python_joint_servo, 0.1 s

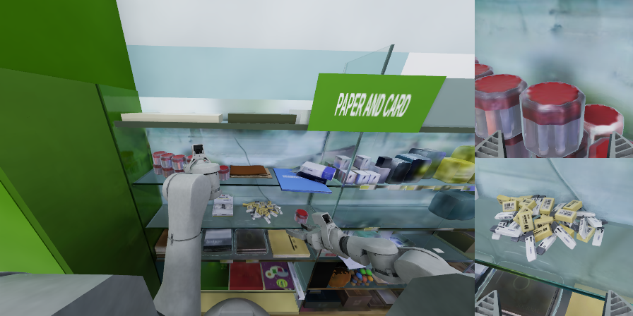R joints -123 -59 12 -124 54 -26 -4, 264 -282 116, 77 28 -57, 34 -94 0, 87. L joints 78 -14 20 -144 -3 77 48, 365 216 412, 89 36 -27, 37 -93 0, 86. Base. Camera -231 25 675, 93 -1 -35, -1 -100 2
right.servo_j([-2.140, -1.021, 0.210, -2.170, 0.950, -0.454, -0.066])
right.gripper.move(0.087)
left.servo_j([1.355, -0.237, 0.357, -2.517, -0.050, 1.338, 0.838])
left.gripper.move(0.086)
base.move(0.000, 0.000, 0.000)

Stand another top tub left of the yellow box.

right.servo_j([-2.140, -1.022, 0.212, -2.170, 0.953, -0.454, -0.066])
right.gripper.move(0.088)
left.servo_j([1.347, -0.259, 0.357, -2.485, -0.032, 1.331, 0.856])
left.gripper.move(0.088)
